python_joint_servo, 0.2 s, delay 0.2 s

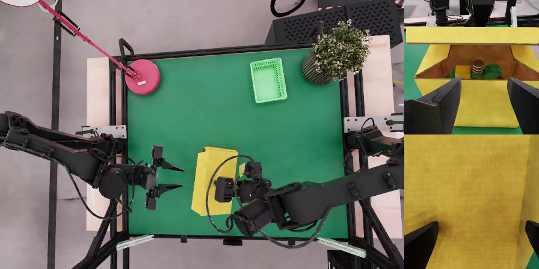R joints 21 107 95 -45 19 115, -121 6 208, 11 61 -78, -13 -77 -62, 78. L joints -25 53 33 -5 -15 -7, -99 150 229, -13 -91 -39, -99 14 0, 40. Camera 0 1 854, 4 12 -99, -2 -99 -12
right.servo_j([0.371, 1.860, 1.666, -0.780, 0.325, 2.016])
right.gripper.move(0.078)
left.servo_j([-0.432, 0.925, 0.580, -0.082, -0.263, -0.116])
left.gripper.move(0.040)

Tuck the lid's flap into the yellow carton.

right.servo_j([0.348, 1.943, 1.797, -0.911, 0.274, 2.021])
right.gripper.move(0.079)
